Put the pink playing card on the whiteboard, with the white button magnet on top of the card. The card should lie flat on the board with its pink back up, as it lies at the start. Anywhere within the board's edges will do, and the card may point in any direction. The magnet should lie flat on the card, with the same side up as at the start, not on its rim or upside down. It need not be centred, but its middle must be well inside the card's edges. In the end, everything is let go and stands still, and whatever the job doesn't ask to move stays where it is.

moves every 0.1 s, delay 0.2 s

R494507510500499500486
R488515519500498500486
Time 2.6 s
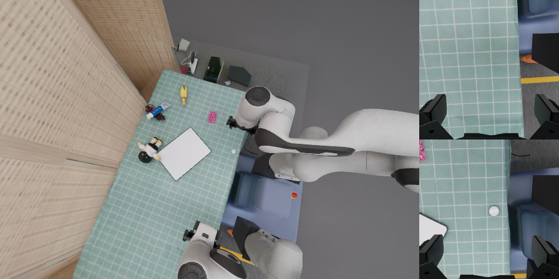C575 R535695312502600501593499463085e644611268 L490698195503600500593497462085e598611152

R481523529500497500490
R477530537500496500500
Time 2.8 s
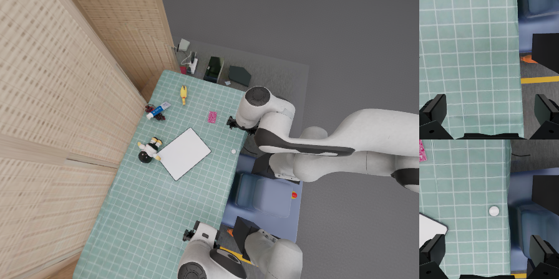C575 R534695312501600501593500463072e643611268 L490698195503600500593497462085e598611152

R475533541500496499500
R481526532500497498500
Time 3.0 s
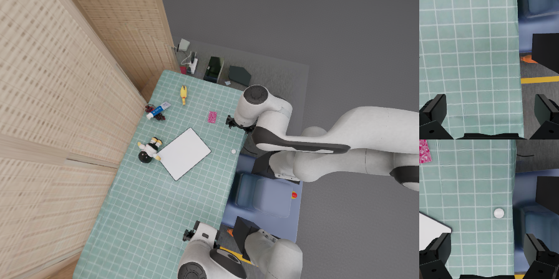C575 R531699316500600501593501464071e639609270 L490698195503600500593497462085e598611152

R481526532500497498500
R479526533500497499500
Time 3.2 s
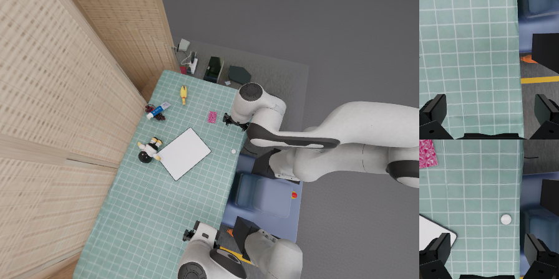C575 R528703321500600501594500465072e634607273 L490698195503600500593497462085e598611152

R477529537500496499500
R482523530500497499500
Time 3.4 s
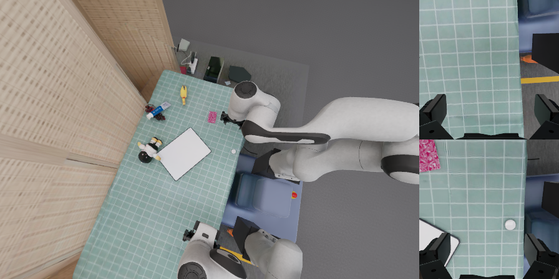C575 R526706324500600501594500466072e629605275 L490698195503600500593497462085e598611152

R482526532501497499500
R480528533501497499500
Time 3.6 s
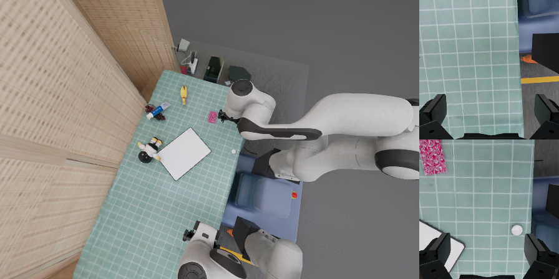C575 R523710329500600500594500467072e623604278 L490698195503600500593497462085e598611152

R478531536501496499500
R483526530501497499500
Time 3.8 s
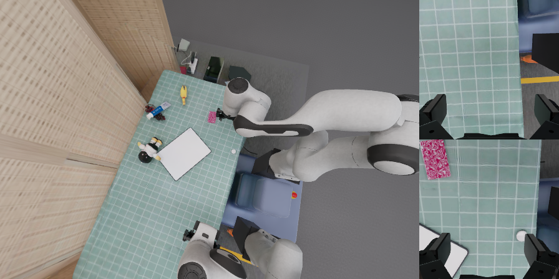C575 R521712332500600500595500468072e618603280 L490698195503600500593497462085e598611152

R482529531500497499500
R481531532500497499500
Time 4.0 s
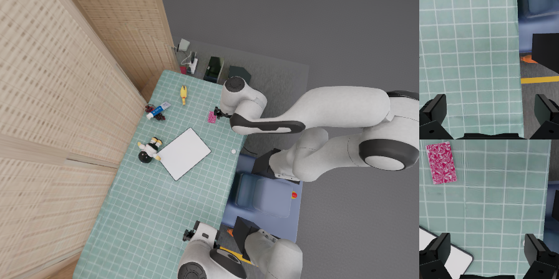C575 R519716336500600500595500469072e613603283 L490698195503600500593497462085e598611152

R478534535500496500500
R483528528
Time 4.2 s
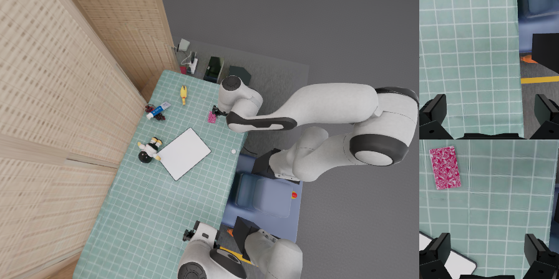C575 R517720339501600500595500470072e608603286 L490698195503600500593497462085e598611152

R482531527
R481533527499497500500
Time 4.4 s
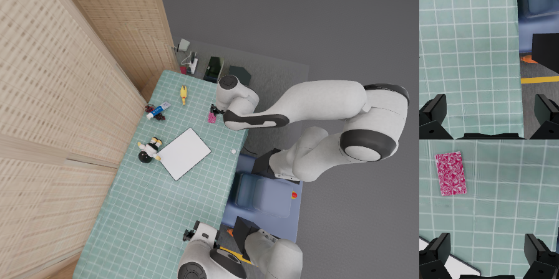C575 R514724344501600501596500472072e603603288 L490698195503600500593497462085e598611152

R478537530499497501500
R482530524
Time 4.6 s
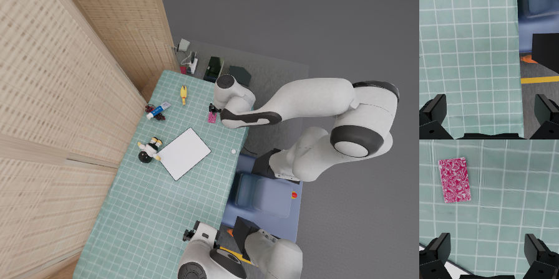C575 R512727347501600501596499473072e598604291 L490698195503600500593497462085e598611152

R483534524
R482537524499498500500
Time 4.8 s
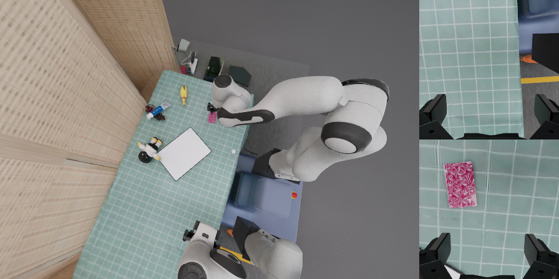C575 R510732350501600501597499474072e593605294 L490698195503600500593497462085e598611152

R481542527499497501500
R484534522
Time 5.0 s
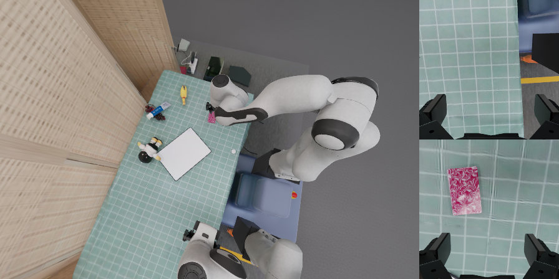C575 R508735353501600501597499474072e588607296 L490698195503600500593497462085e598611152

R486537520
R487536517500498501500
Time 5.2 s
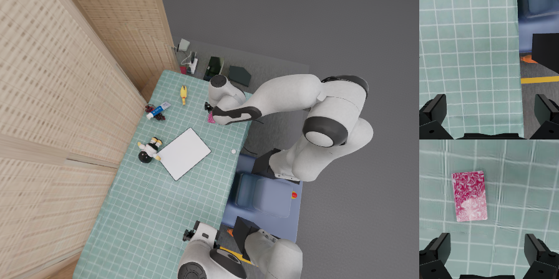C575 R506741356501600501597499476072e583609299 L490698195503600500593497462085e598611152

R488536515
R489534514499498501500
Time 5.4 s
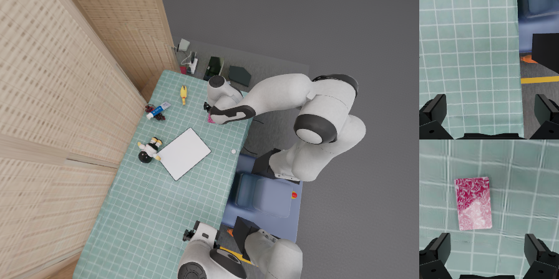C575 R505745358501600501597499476072e579611301 L490698195503600500593497462085e598611152

R490530512
R491525510
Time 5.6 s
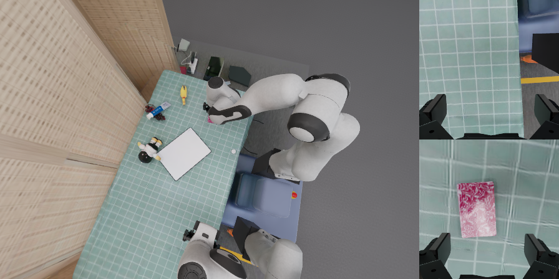C575 R504749359501600501597499477072e576613303 L490698195503600500593497462085e598611152

R492521507499498501500
R493518505
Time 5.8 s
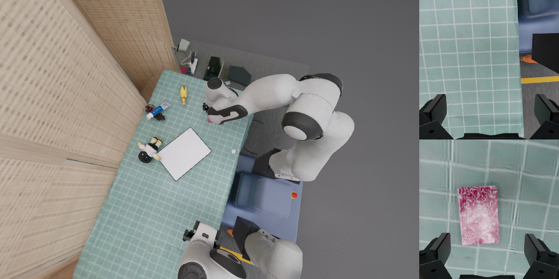C575 R504753361502600500597499478072e573615304 L490698195503600500593497462085e598611152

R494516503
R494516503
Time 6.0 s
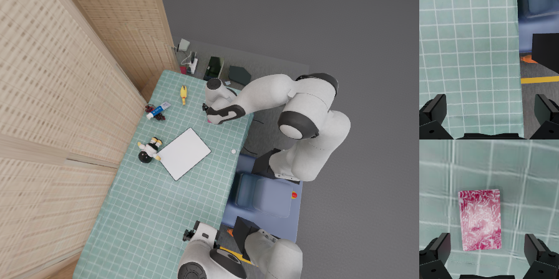C575 R503755361502600500598498478072e571616305 L490698195503600500593497462085e598611152

R495516503
R495515503
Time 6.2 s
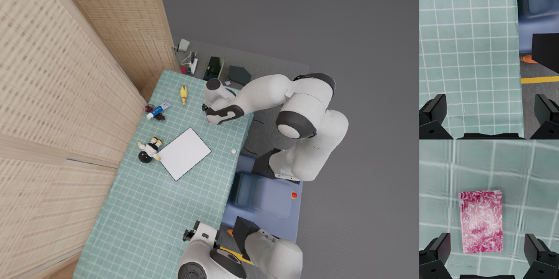C575 R503756362502600500598498479072e570617306 L490698195503600500593497462085e598611152

R496512503
R496509503
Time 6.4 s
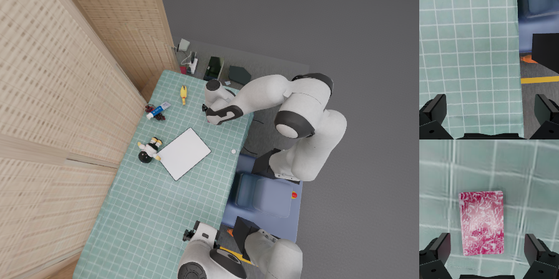C575 R503758362502600500598498479072e569618307 L490698195503600500593497462085e598611152

R496507502
R496506502
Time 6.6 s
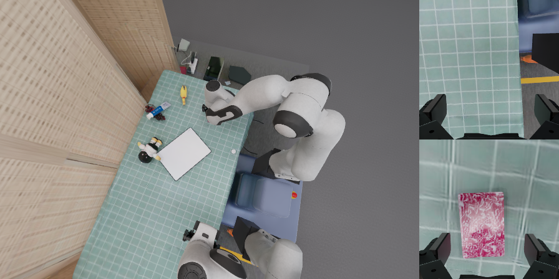C575 R503759362502600500598498479072e569618307 L490698195503600500593497462085e598611152

R496505502
R497505502
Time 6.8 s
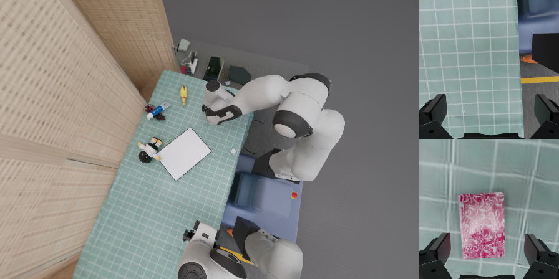C575 R503759362502600500598498479072e569618307 L490698195503600500593497462085e598611152

R498504501
R499503501
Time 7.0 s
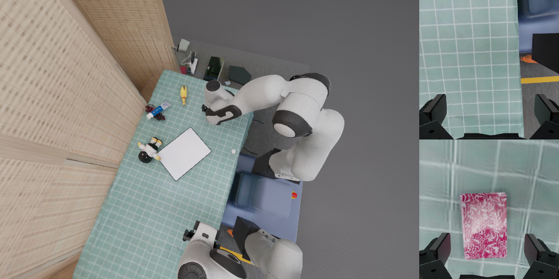C575 R502759362501600500598499479072e568619308 L490698195503600500593497462085e598611152

hold
hold
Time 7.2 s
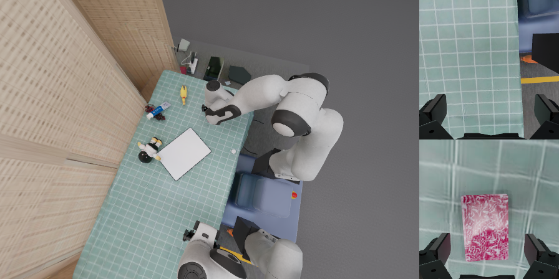C575 R502760362501600500598499479072e568619308 L490698195503600500593497462085e598611152

hold
hold
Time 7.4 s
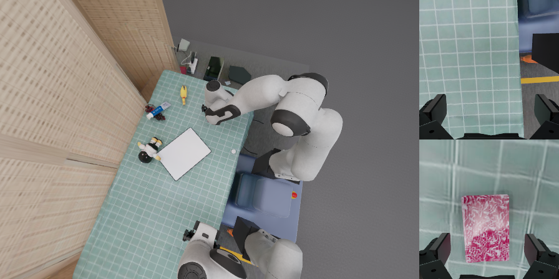C575 R502760362501600500598499479072e568619308 L490698195503600500593497462085e598611152

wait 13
R500505500500499500500
R500511500
R500515500500498500500
R500518501
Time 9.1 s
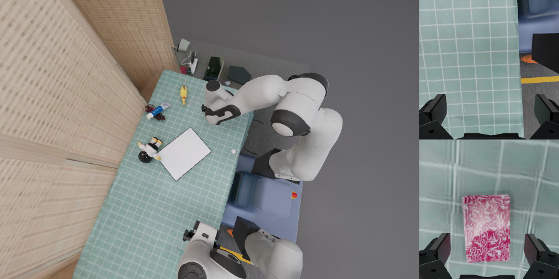C575 R502760362500600500598499480072e568619308 L490698195503600500593497462085e598611152

R500519501
R499518501
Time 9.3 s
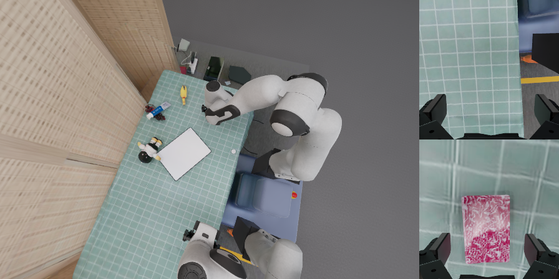C575 R502762362501600500598499480072e567620309 L490698195503600500593497462085e598611152

R499516502500498501500
R498515502
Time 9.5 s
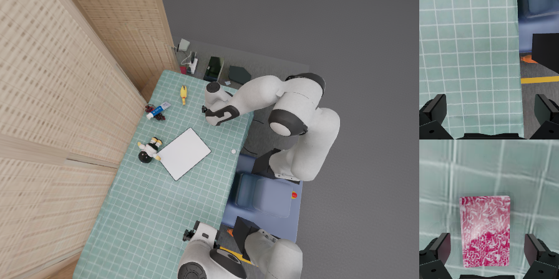C575 R502764362501600500598499481072e566621309 L490698195503600500593497462085e598611152

R498514502
R498511502
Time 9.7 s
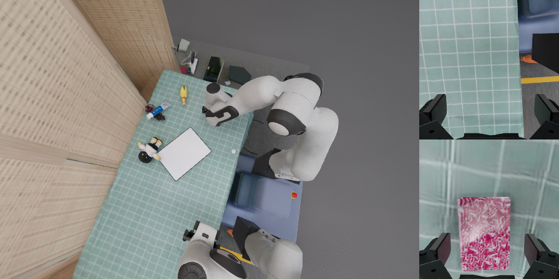C575 R502766362500600500598500482072e565622310 L490698195503600500593497462085e598611152

R497508501
R497506501
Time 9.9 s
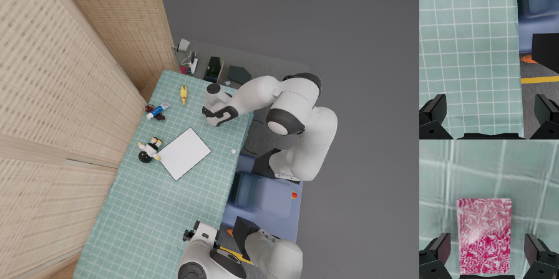C575 R502767362500600500598500482072e565622310 L490698195503600500593497462085e598611152

R497505502
R497505502
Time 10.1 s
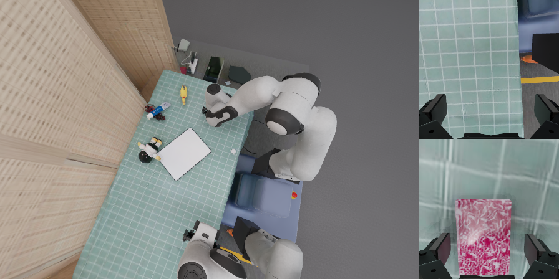C575 R502767362500600500598500482072e565622311 L490698195503600500593497462085e598611152

R497505502
R497505502
R498504502
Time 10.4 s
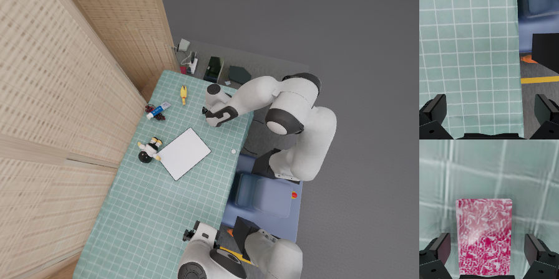C575 R502767362500600500598500482072e565623311 L490698195503600500593497462085e598611152

R498502501
hold
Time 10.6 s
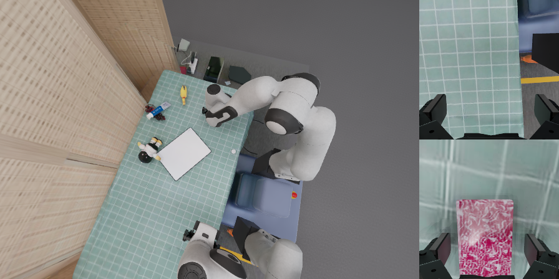C575 R502768362500600500598500482072e564623311 L490698195503600500593497462085e598611152

hold
hold
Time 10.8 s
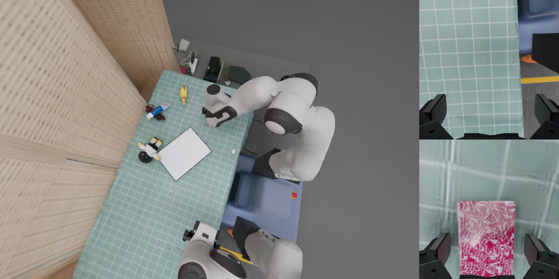C575 R502769363500600500598500482072e564623311 L490698195503600500593497462085e598611152

hold
hold
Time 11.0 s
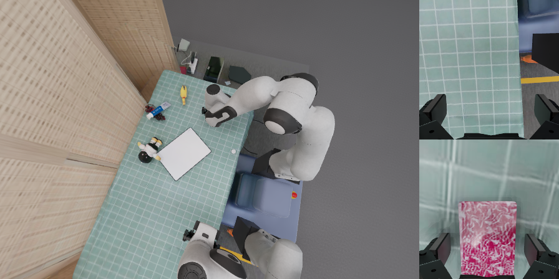C575 R501769363500600500598500482072e564624311 L490698195503600500593497462085e598611152

hold
R501502500
R501505500
R501508500
R501510500
R500510500
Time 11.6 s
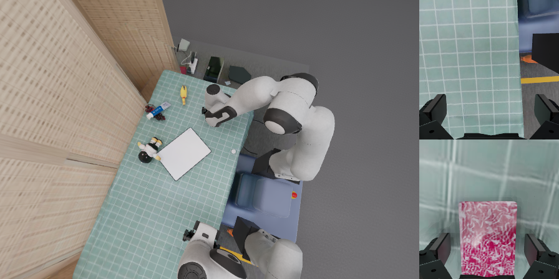C575 R502769363500600500598500482072e564624311 L490698195503600500593497462085e598611152

R500506500
R500505500501500500490
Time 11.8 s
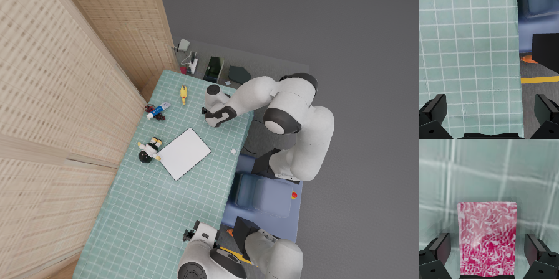C575 R502769363500600500598500482072e563624312 L490698195503600500593497462085e598611152

R500504500501500500490
R501505500500500500493
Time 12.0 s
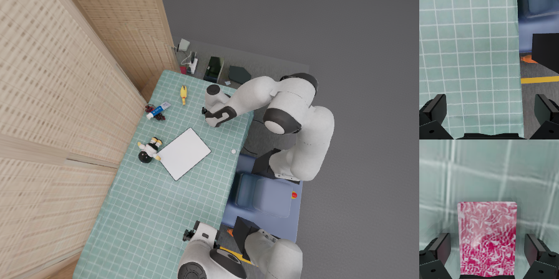C575 R502769363500600500598500482069e564624311 L490698195503600500593497462085e598611152

R501507499
R501507499
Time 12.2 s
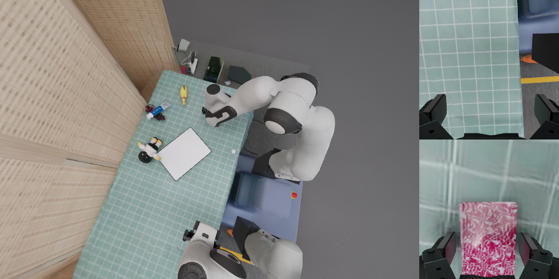C575 R501769363499600500598500482061e564624311 L490698195503600500593497462085e598611152

R501507499
R501507499
R501507499
R501507499
R501507499
R501503499500500499481
R501502499500500499481
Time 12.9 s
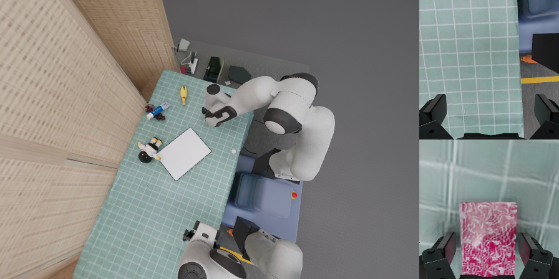C575 R501769363499600500598500482061e564623311 L490698195503600500593497462085e598611152

R502503499500500499485
R501505498501500499492
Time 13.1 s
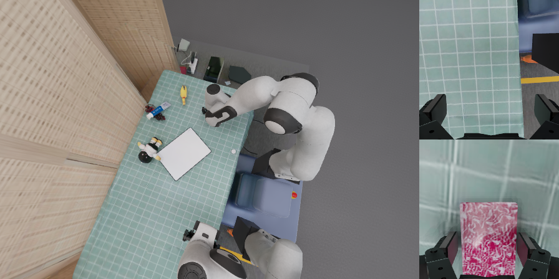C575 R501768363500600500598500482050e564623311 L490698195503600500593497462085e598611152

R501505498501499499492
R501505498501499499492
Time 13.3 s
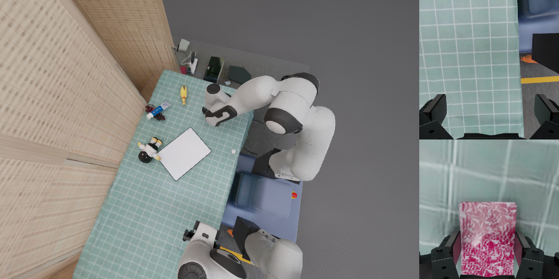C575 R502768363500600500598500482051e564623311 L490698195503600500593497462085e598611152

R500500500500500500490
hold
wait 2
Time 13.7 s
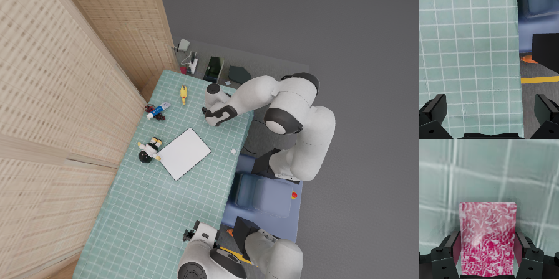C575 R502768363500600500598500482051e564623311 L490698195503600500593497462085e598611152

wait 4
R500493500
R500485500
R491482489
R483479477
R476480465
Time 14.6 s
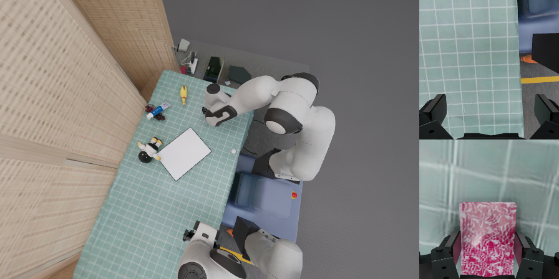C575 R501767363499600500598501482051e564623311 L490698195503600500593497462085e598611152

R472481458
R472483456
